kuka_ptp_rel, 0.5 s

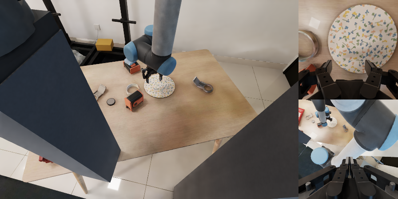R joints -5 -125 59 -4 -94 141, 64 -373 1222, 35 5 -93, 55 -82 16, 1. L joints -211 7 87 -183 -95 -57, 477 99 90, -6 -6 -100, 44 -90 2, 65. Camera -120 -1 716, 58 13 -80, 21 -98 0

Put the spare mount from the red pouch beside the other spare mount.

R: PTP_REL {A1 10.36, A2 -18.92, A3 13.94, A4 -9.92, A5 16.78, A6 -10.49}
R: GRIP(0.3)
L: PTP_REL {A1 12.84, A2 1.73, A3 6.89, A4 -9.00, A5 2.41, A6 34.15}
